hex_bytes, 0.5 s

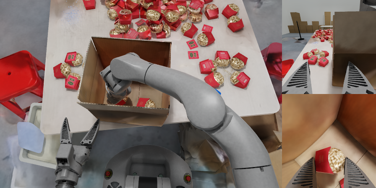R -127 918 331, -10 98 14, 78 -1 63, 91. L -251 786 189, 2 35 94, 100 1 -3, 119. Camera 979, -2 93 36, 100 2 0

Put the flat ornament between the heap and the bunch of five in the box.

7F68018128047FA7FB1A480080080080080080001C
